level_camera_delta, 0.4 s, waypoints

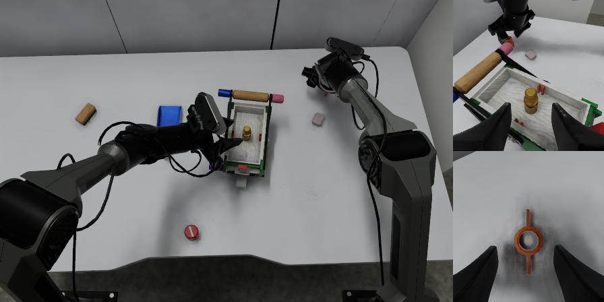R 266 818 548, 21 87 44, 91 0 -42, 56. L 7 720 358, 79 51 33, 38 0 -92, 43. Camera 853, -1 92 40, 100 1 0

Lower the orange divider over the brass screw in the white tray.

R508515512503500500501 L500500500500500500501
